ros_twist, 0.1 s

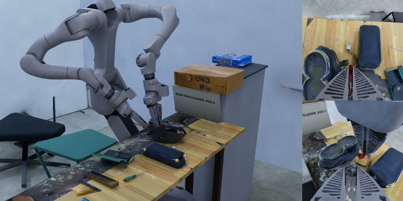R 277 -135 118, 61 36 -71, 51 -86 0, 32. L 359 -145 134, 21 -7 -97, -29 -96 1, 9. Camera 882 -1666 849, -33 88 -34, 94 35 0

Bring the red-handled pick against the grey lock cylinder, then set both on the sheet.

right_twist: {linear: {x: 0.006, y: -0.007, z: 0.013}, angular: {x: 0.00, y: 0.00, z: 0.00}}
right_gripper: {position: 0.000}
left_twist: {linear: {x: 0.056, y: -0.004, z: 0.001}, angular: {x: 0.00, y: 0.00, z: 0.00}}
left_gripper: {position: 0.000}
